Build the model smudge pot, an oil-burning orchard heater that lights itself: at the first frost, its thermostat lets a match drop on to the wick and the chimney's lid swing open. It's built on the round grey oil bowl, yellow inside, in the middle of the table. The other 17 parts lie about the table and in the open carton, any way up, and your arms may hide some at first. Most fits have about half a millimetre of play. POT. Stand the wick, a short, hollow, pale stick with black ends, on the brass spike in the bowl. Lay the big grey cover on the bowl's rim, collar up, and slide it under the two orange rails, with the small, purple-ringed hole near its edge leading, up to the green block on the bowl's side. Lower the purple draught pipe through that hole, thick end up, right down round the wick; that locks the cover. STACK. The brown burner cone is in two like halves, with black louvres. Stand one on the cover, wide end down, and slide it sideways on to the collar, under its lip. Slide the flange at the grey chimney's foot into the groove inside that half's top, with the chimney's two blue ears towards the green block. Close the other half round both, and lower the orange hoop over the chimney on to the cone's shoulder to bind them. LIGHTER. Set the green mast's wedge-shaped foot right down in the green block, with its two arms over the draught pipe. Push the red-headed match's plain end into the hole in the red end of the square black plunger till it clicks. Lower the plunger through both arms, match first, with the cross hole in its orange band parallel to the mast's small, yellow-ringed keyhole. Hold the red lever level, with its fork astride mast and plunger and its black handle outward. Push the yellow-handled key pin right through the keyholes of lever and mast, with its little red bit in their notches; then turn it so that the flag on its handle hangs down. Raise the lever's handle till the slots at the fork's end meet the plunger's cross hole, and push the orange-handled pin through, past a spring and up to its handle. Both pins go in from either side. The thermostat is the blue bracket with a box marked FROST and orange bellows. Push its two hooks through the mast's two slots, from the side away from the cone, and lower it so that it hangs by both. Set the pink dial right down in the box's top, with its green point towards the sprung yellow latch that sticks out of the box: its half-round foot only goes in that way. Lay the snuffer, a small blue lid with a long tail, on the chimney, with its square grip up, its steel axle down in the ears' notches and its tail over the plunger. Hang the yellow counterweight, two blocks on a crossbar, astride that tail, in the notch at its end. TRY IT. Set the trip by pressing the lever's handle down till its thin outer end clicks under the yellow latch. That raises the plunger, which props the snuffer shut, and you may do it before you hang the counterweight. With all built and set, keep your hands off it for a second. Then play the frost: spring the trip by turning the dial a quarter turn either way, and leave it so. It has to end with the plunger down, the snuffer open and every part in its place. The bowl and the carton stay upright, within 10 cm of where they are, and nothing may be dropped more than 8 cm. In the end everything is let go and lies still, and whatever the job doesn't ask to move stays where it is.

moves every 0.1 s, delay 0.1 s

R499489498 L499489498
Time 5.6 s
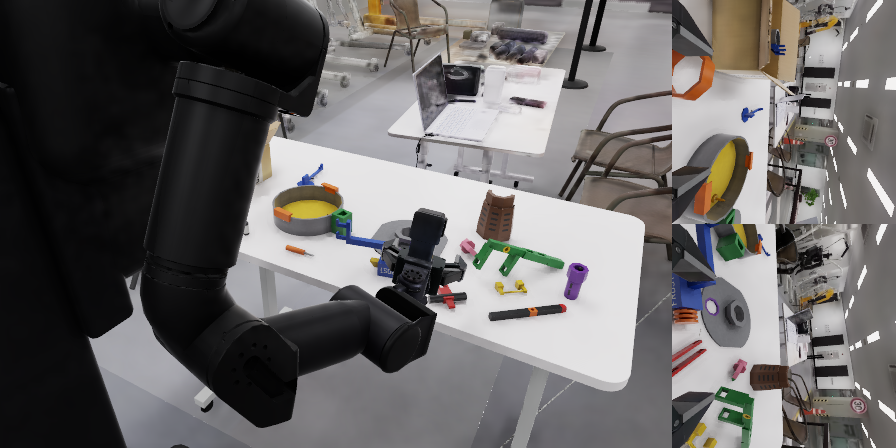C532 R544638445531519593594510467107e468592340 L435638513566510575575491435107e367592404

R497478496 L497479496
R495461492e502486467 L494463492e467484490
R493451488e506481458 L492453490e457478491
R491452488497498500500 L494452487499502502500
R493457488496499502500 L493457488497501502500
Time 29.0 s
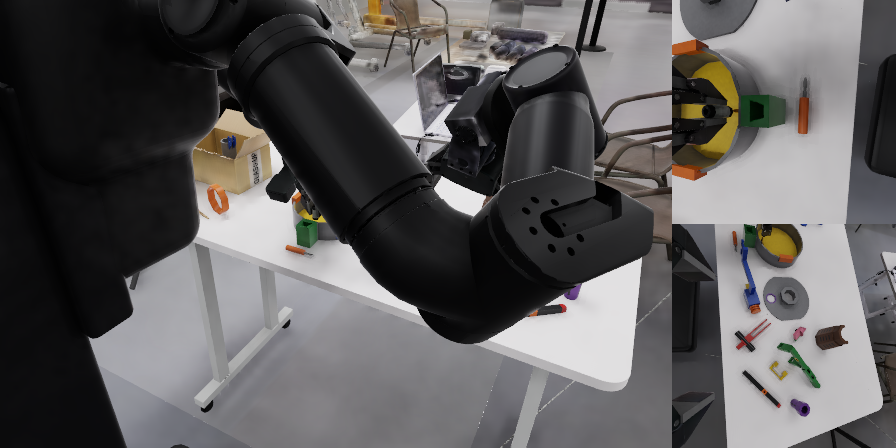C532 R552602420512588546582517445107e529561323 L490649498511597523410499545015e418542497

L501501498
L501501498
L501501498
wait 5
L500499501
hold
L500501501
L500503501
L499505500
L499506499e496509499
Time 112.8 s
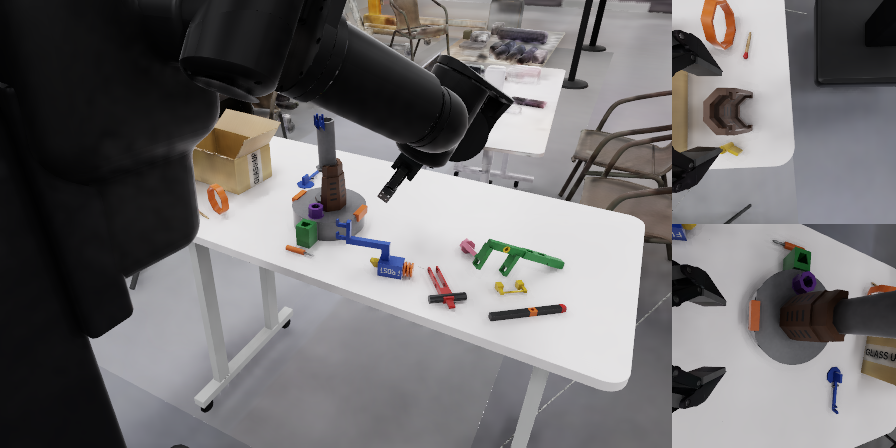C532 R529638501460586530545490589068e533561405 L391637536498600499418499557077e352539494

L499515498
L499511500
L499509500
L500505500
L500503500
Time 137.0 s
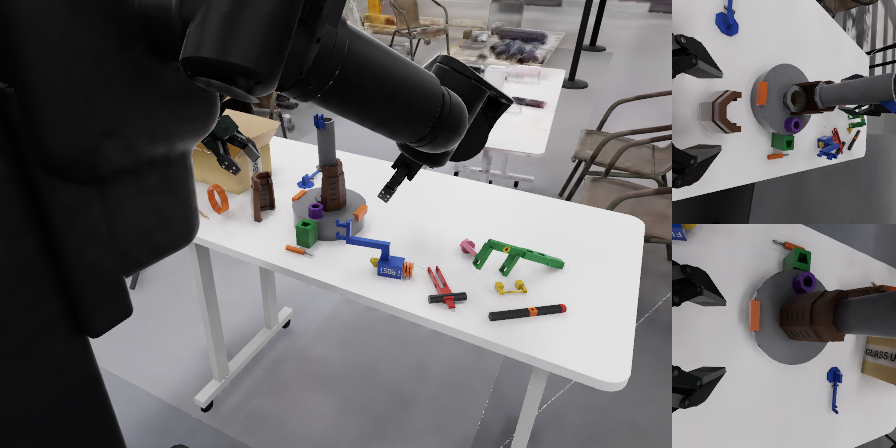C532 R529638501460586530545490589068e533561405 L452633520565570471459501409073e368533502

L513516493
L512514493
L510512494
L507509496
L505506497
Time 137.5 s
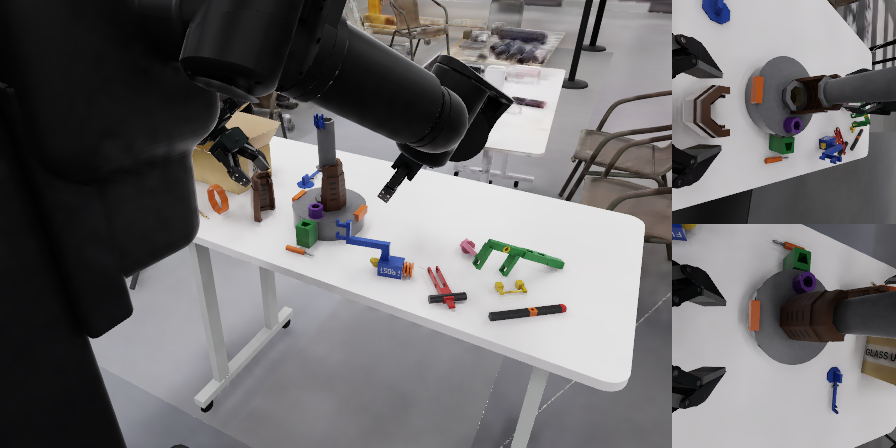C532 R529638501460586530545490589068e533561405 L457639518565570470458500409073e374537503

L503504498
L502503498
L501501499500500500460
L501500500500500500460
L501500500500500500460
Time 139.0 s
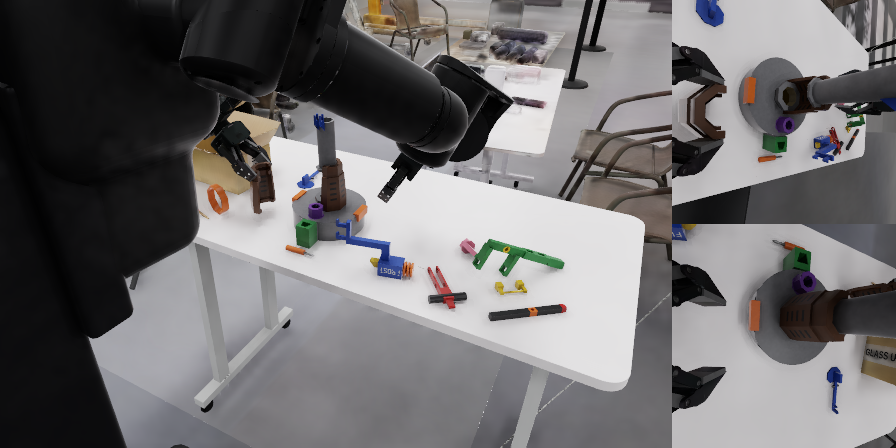C532 R529638501460586530545490589068e533561405 L458634517565570470459500409060e373534503

hold
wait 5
L503489500
L506479500
L515467500
L521462500501501500490
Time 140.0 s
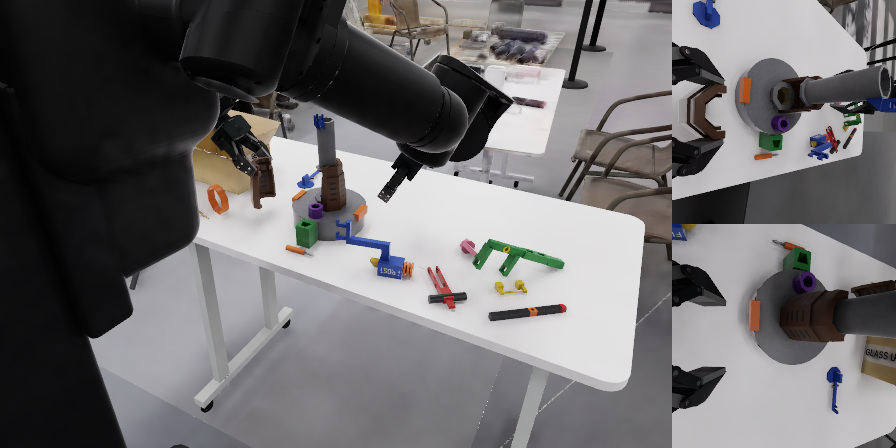C532 R529638501460586530545490589068e533561405 L461626517564571470458499409060e374529504

L531470499502502501490
L537481499502502502490
L531490497501502502490
L530496498502502502490
L531500499502502503490
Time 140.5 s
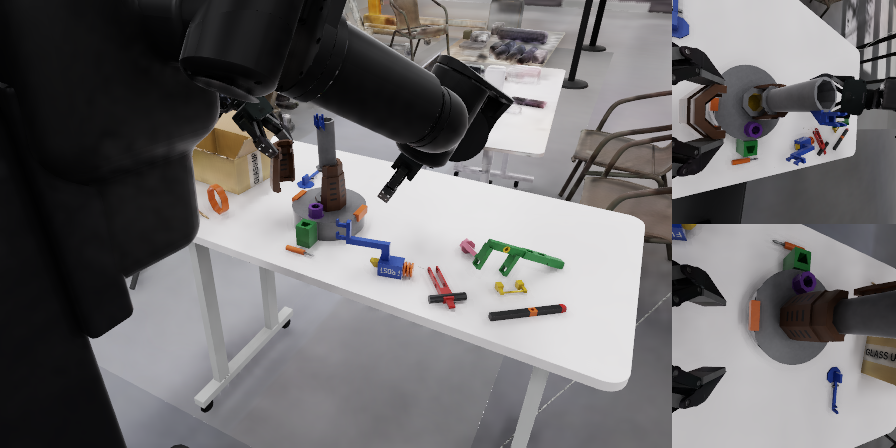C532 R529638501460586530545490589068e533561405 L474619516561574470456500410060e380524505

L531501497501502502490
L518502498
L512507498
L511510499500500501490
L512510498
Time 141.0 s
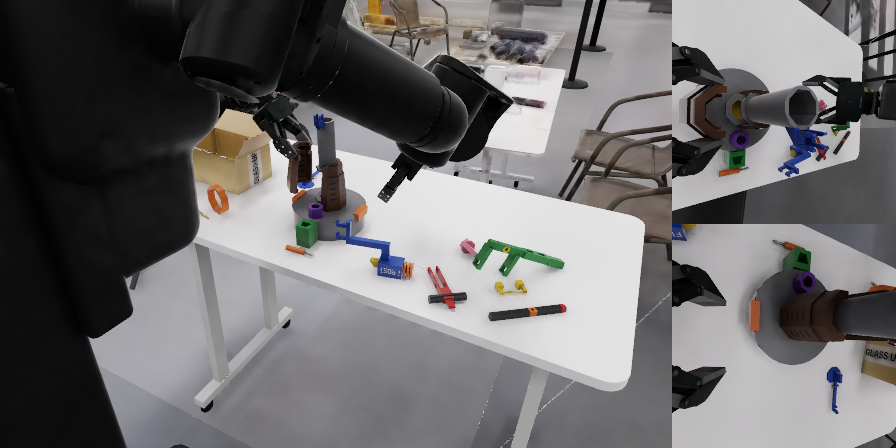C532 R529638501460586530545490589068e533561405 L483621515558575470454500411060e390525505

L510507498
L508506498
L506506499
L505507499
L504507499
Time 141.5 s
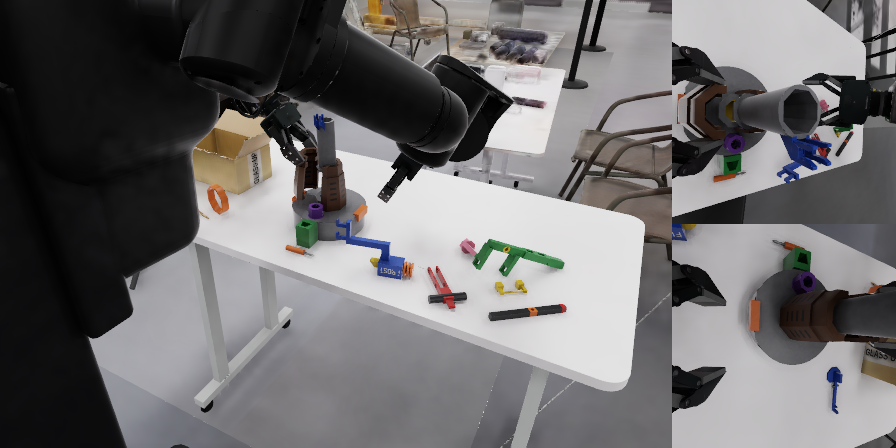C532 R529638501460586530545490589068e533561405 L486625514558576470454499411060e394527505

L504507499
L504505500
L503502500
L502500500
L502499500
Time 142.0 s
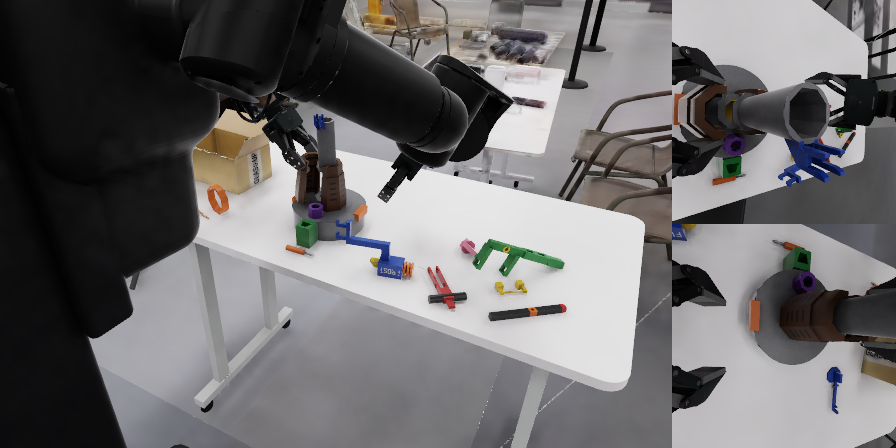C532 R529638501460586530545490589068e533561405 L487627514558576470454499411060e395529505

L502500500
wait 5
L500500500500501500490
L500499501500502499490
L501501499
L502503499
L503503498
L503503499
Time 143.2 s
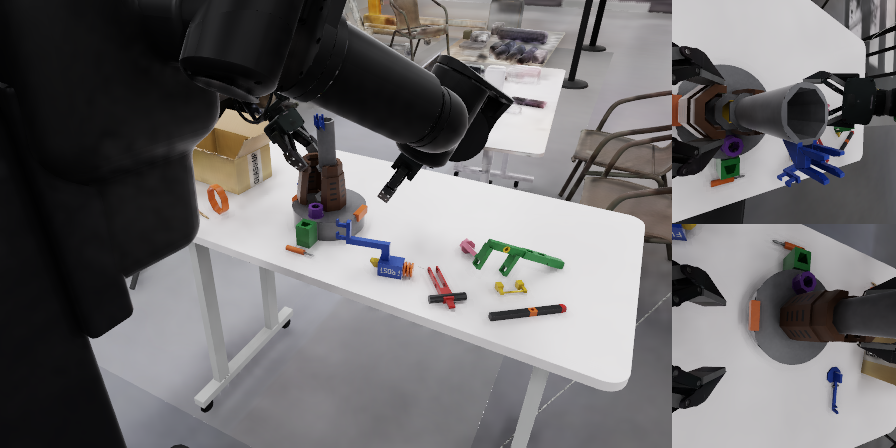C532 R529638501460586530545490589068e533561405 L488627514558575469453500412060e396530505

L503502498
L503502497
L504502497
L505500497
L505500497
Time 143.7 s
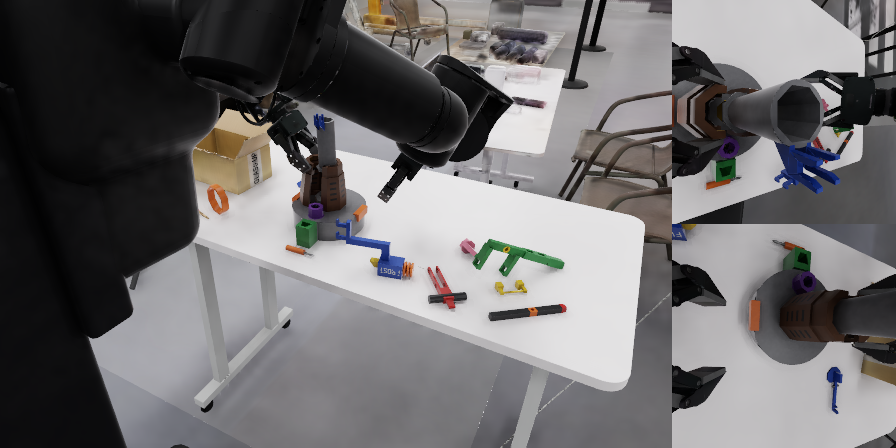C532 R529638501460586530545490589068e533561405 L490628513558575469453500412060e398531505

L505500497
L507500496
L507500496
L507500496
L504500498
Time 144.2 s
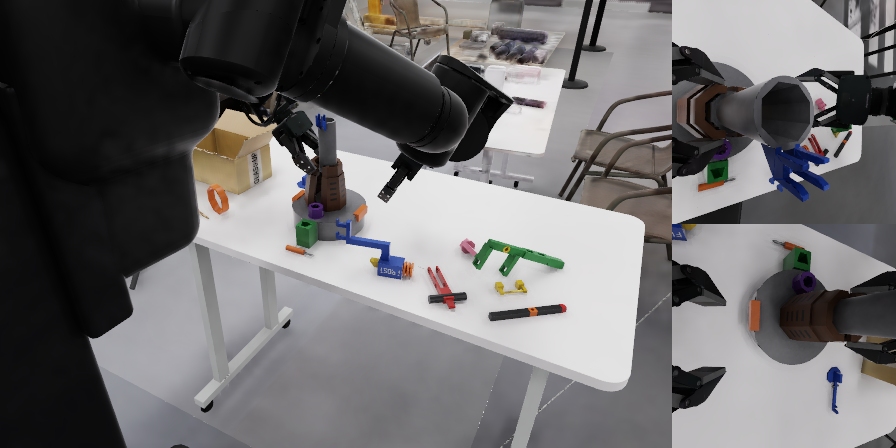C532 R529638501460586530545490589068e533561405 L494628511558575469453500412060e400531504

L505500497
L506500497
L505500497
L504501498
L504501497
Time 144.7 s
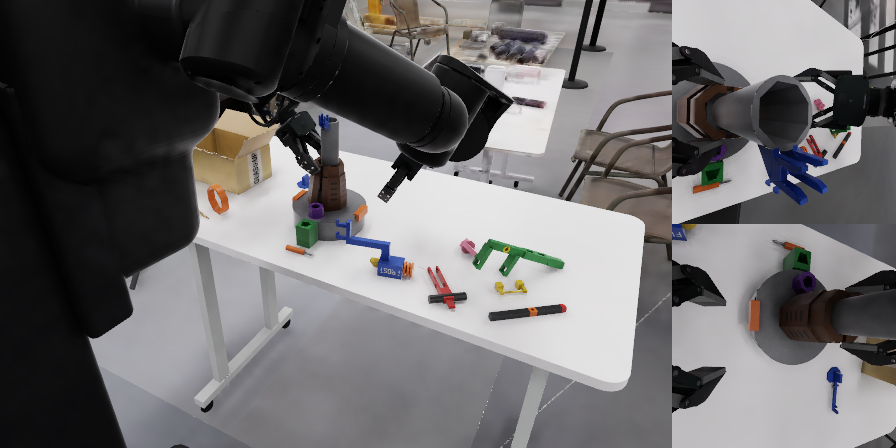C532 R529638501460586530545490589068e533561405 L495628511558575469453500412060e401531504

L503501497
L502501497
L501501497
L501501497
L501501497
L501501497
L501501497
L501501497
L501501497
L501501497
L501501497
L501501497
L501501497
L501500498
L500499500
L496499501
L493499503
L489499505
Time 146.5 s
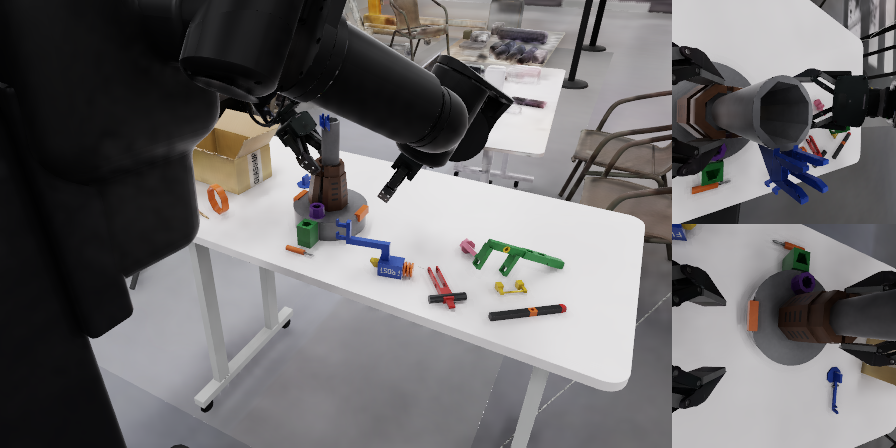C532 R529638501460586530545490589068e533561405 L494628511558575469453500412060e401531504

L488499507
L492499505
L493499504
L493499504
L492500505
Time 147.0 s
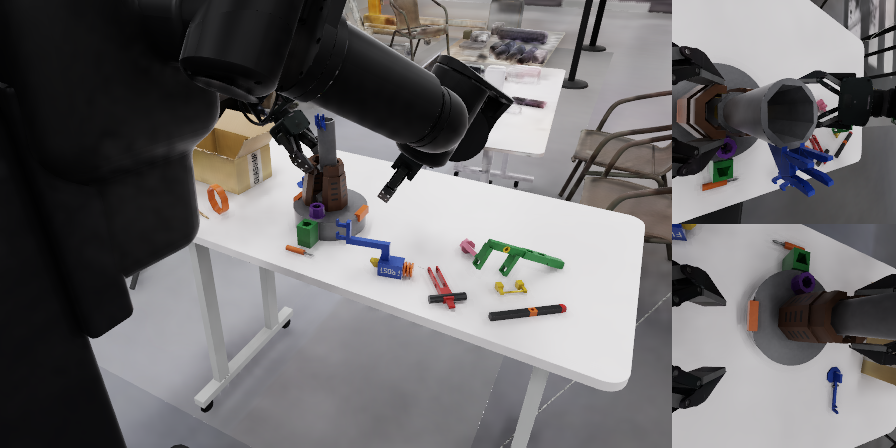C532 R529638501460586530545490589068e533561405 L490627513558575469453500412060e398531505

L494499503
L494498503
L493497504
L494497503
L496497502
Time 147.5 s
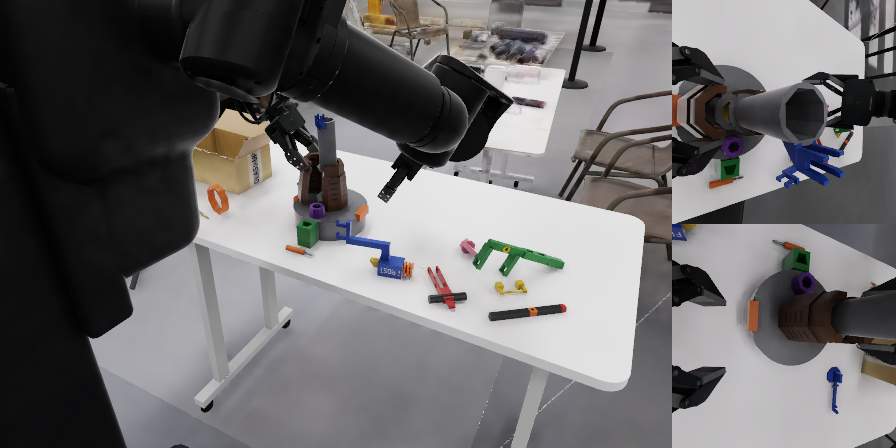C532 R529638501460586530545490589068e533561405 L488627514559575469453500412060e396530505

L498498501
L498499501
hold
hold
hold
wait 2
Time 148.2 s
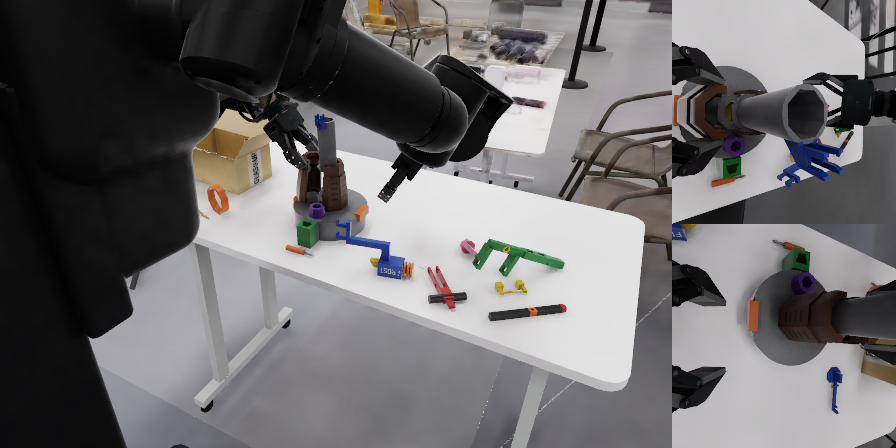C532 R529638501460586530545490589068e533561405 L487626515557576469453500412060e397528505

hold
L499500500503500504490
L499500501505501508490
L501497500506502509490
L501497501507501510490
L501498500504501506490
L502498499
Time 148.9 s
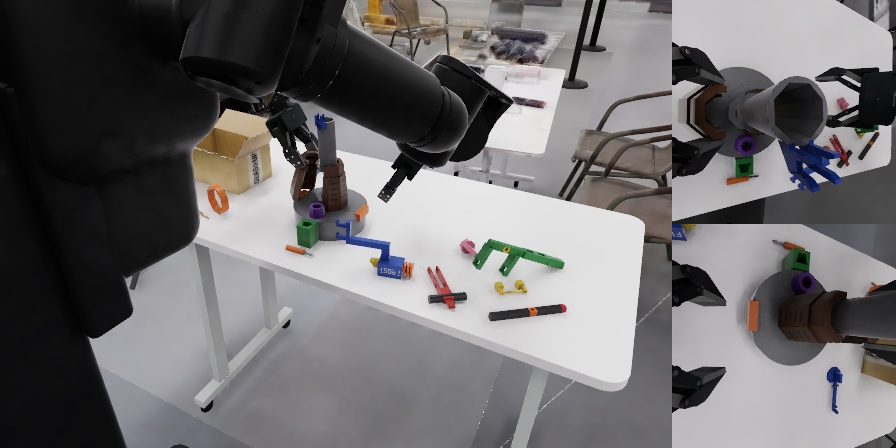C532 R529638501460586530545490589068e533561405 L487626515546585475451501413060e400524505

hold
hold
hold
L500501501500499501490
L500501501500498502490
L501502500
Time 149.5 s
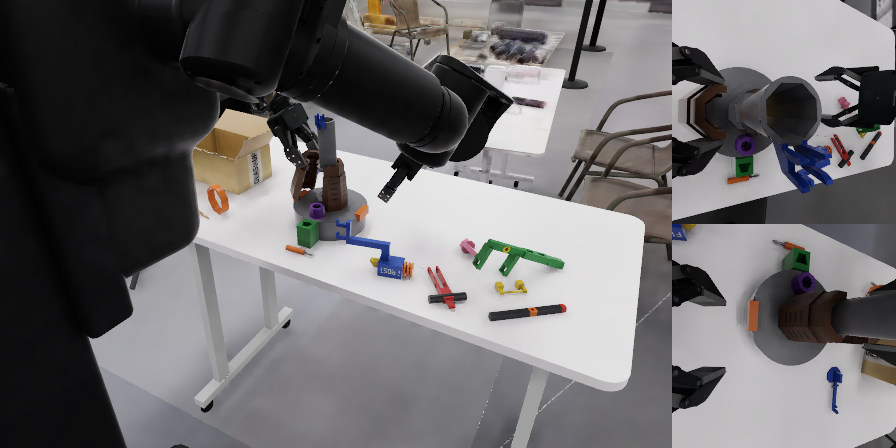C532 R529638501460586530545490589068e533561405 L487626515545586475452500412060e401523504

L503502499
L504503499
L504503498
L505502497
L505501497
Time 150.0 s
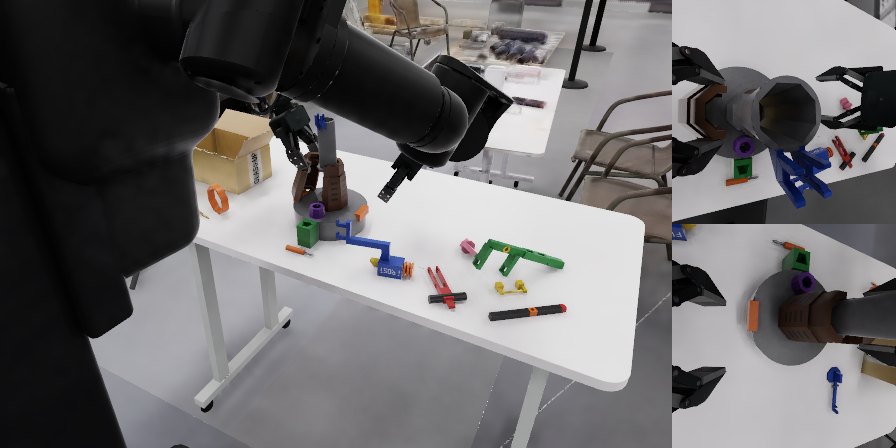C532 R529638501460586530545490589068e533561405 L488627514545586476452500412060e403523504

L505501497
L505501498
L506500497
L506500496
L507500495
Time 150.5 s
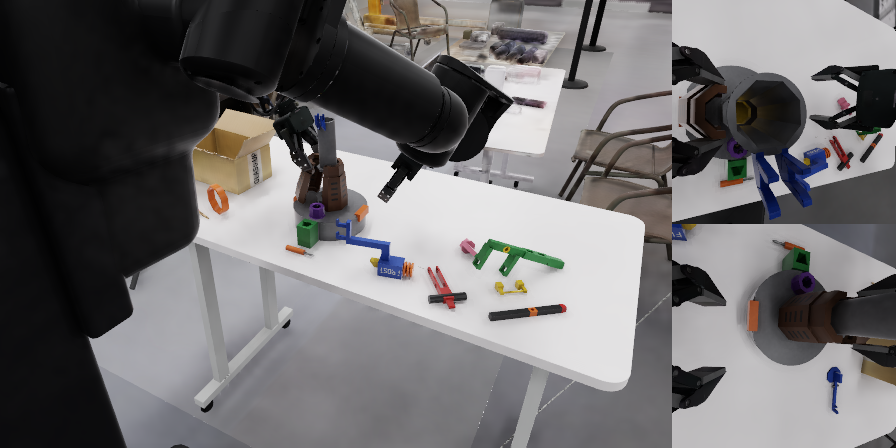C532 R529638501460586530545490589068e533561405 L491627513545586476452500412060e405524504

L508501495
L508501496
L505501498
L505500497
L506500497
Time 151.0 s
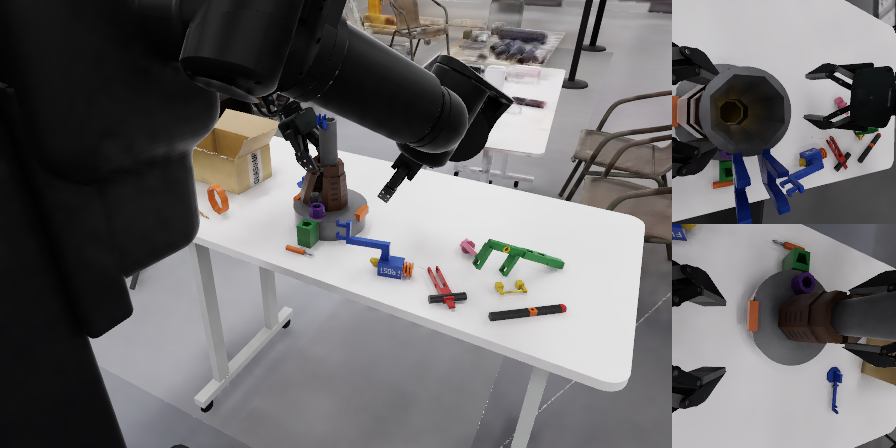C532 R529638501460586530545490589068e533561405 L493627512545586476452500412060e407524503

L506500497
L504500498
L504500498
L503500498
L503500498
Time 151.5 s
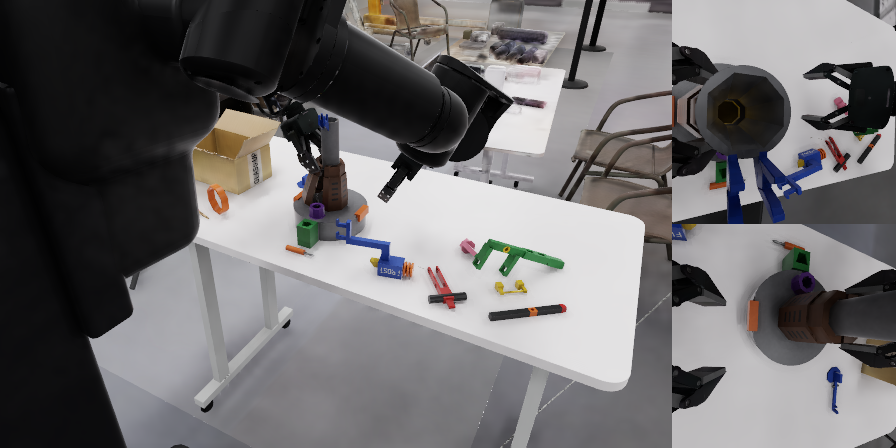C532 R529638501460586530545490589068e533561405 L494628511545586476453500412060e408524503

L503500498
L503500498
L503500498
L503500498
L503500498
L503500498
L502500498
L502500498
L503500498
L503500498
L502500498
L500500500
L498500501
L497500502
L497500501
L496500501
L495500502
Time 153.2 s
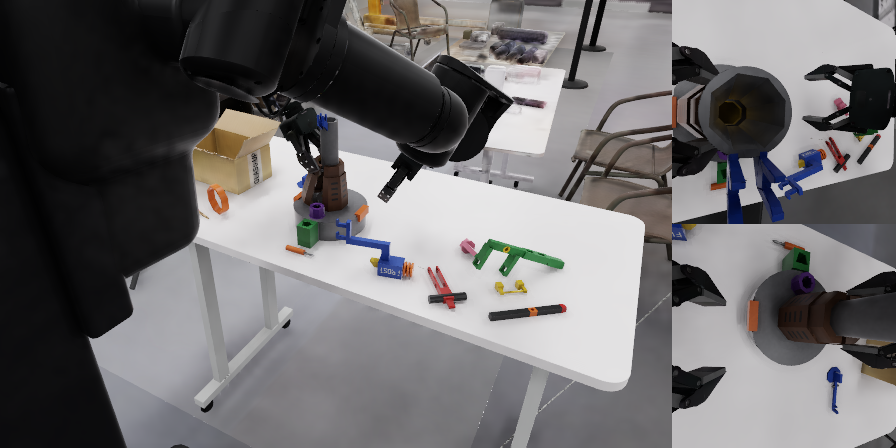C532 R529638501460586530545490589068e533561405 L493628512545586476453500412060e407524503

L494500503
L493500503
L494500502
L495498502
L496496502
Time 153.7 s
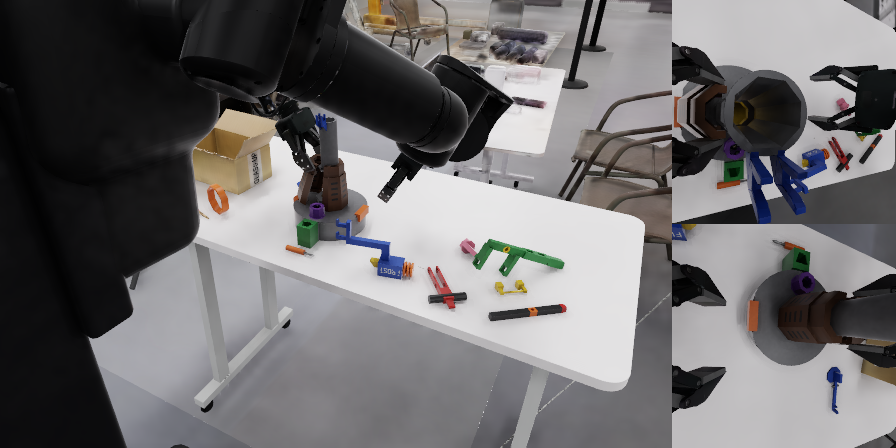C532 R529638501460586530545490589068e533561405 L491628513545586476453500412060e405524504

L496496502
L497497502
L498499501
hold
hold
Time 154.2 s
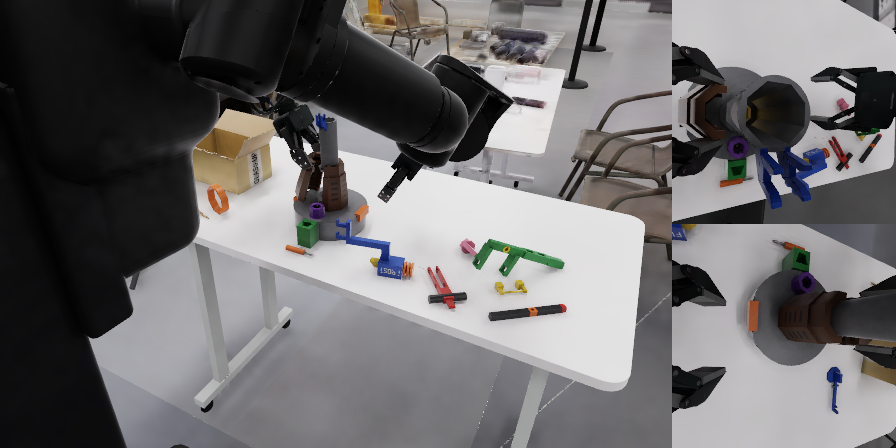C532 R529638501460586530545490589068e533561405 L490626514545586476453500412060e403524504

hold
L497500501499500498490
L494500502498500495490
L492501502497500493490
L492503501496500493490
L495503500497500497490
L498502501
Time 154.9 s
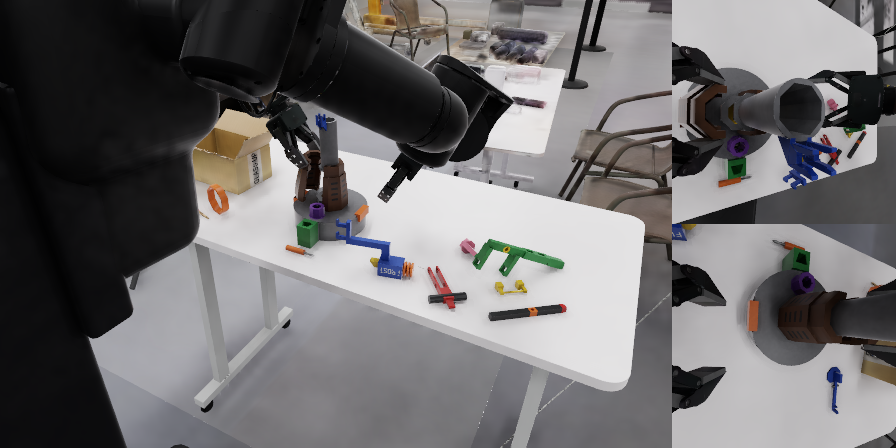C532 R529638501460586530545490589068e533561405 L487626515553580472452501412060e398526505

hold
hold
hold
hold
hold
hold
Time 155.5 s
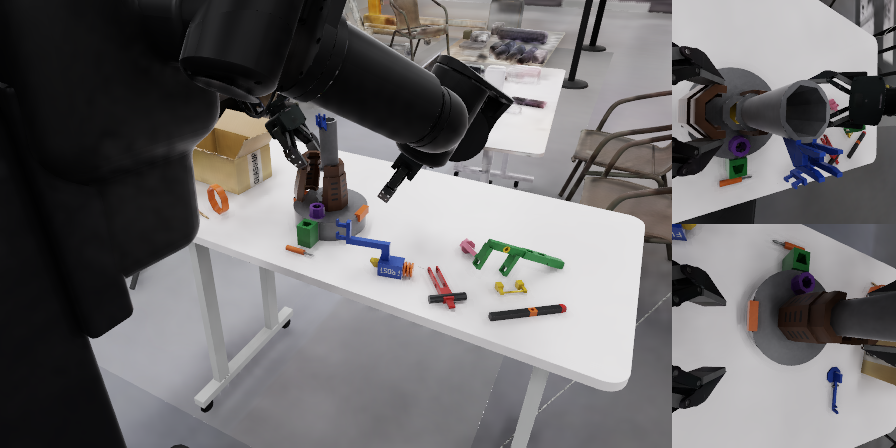C532 R529638501460586530545490589068e533561405 L487626515553580472452501412060e399526505

hold
L500500500502499503490
L500501500503499506490
L501499499504501507490
L501499500504501508490
L501498501503500505490
L501498501
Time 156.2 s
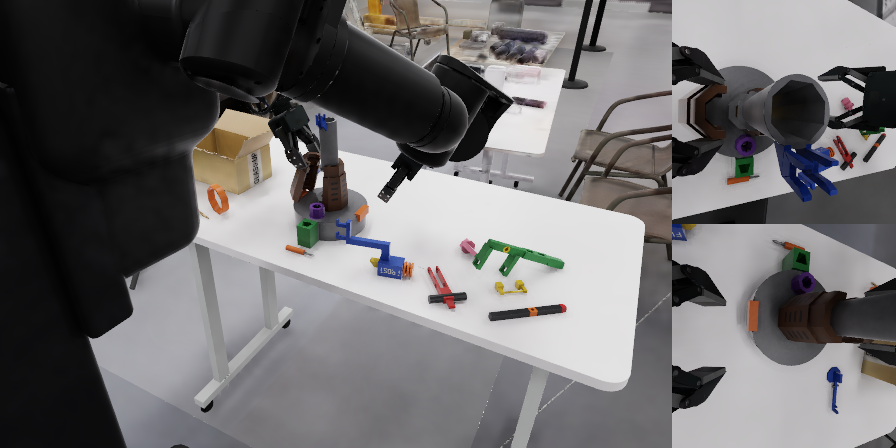C532 R529638501460586530545490589068e533561405 L487627515544587476453500412060e402523504

hold
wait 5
L499499501500501499490
L500501500
L502502498
L503504497
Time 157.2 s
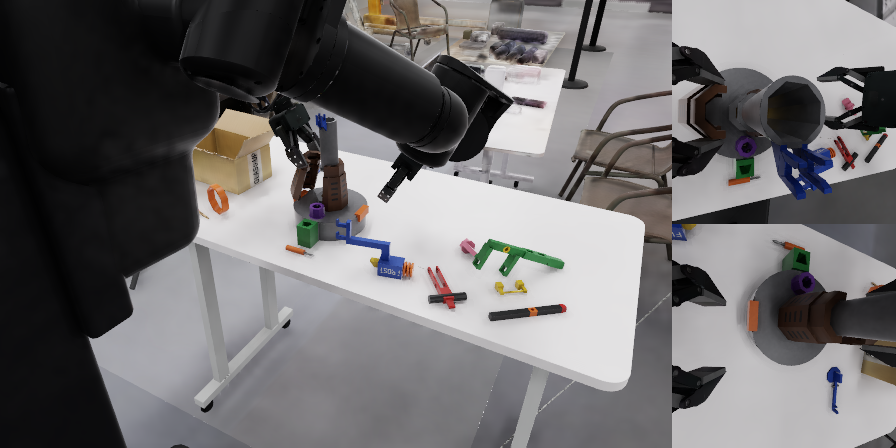C532 R529638501460586530545490589068e533561405 L487627515544587477452501412060e403522504

L504504497
L505502498
L506500497
L506500497
L506501497
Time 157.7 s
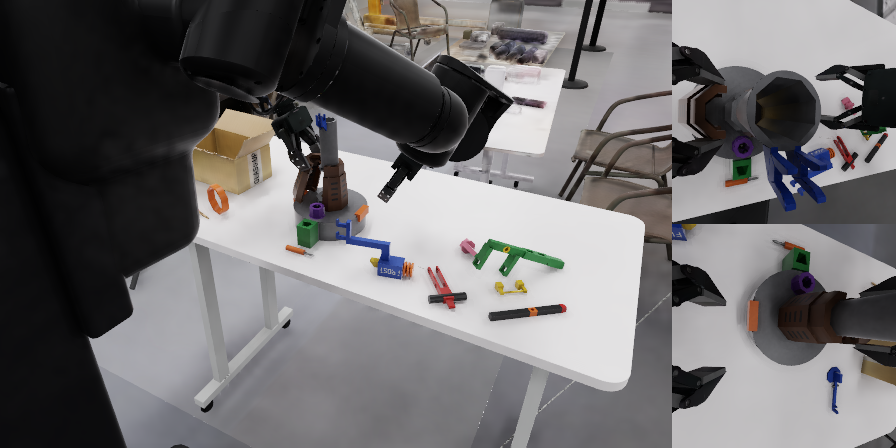C532 R529638501460586530545490589068e533561405 L489628514544587477452501412060e404523504

L507501496
L507500496
L508500495
L509500496
L509500495
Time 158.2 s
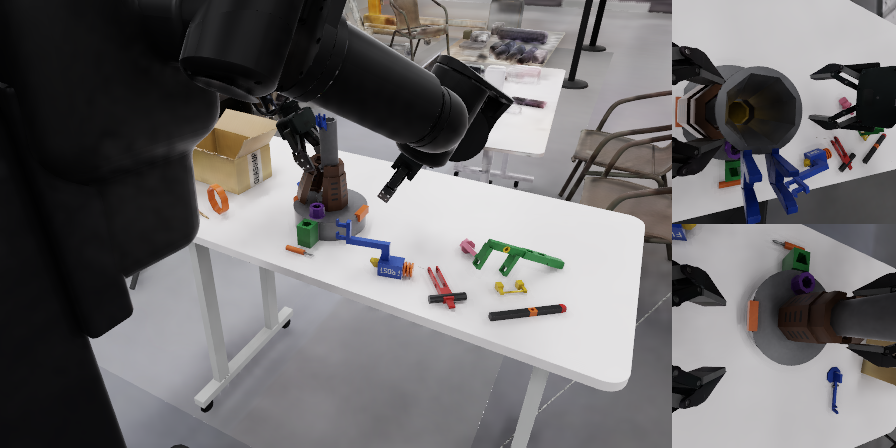C532 R529638501460586530545490589068e533561405 L492628512544587477452500412060e407524503

L505500497
L505501497
L507501496
L506500496
L504500497
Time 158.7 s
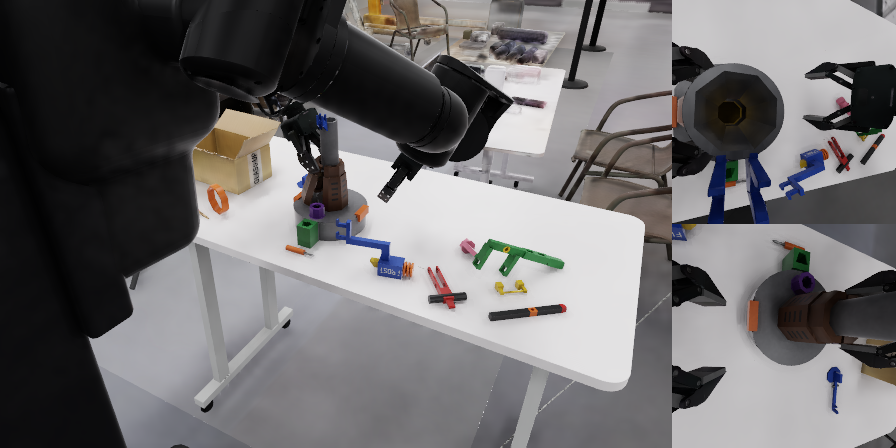C532 R529638501460586530545490589068e533561405 L495628511544587477452501412060e408524503

L504501498
L503501498
L503501498
L503501497
L503501497
L503501498
L503501498
L503501497
L502501497
L502501497
L502501498
L502501498
L502501498
L502501498
L500501499
L497500501
L496500502
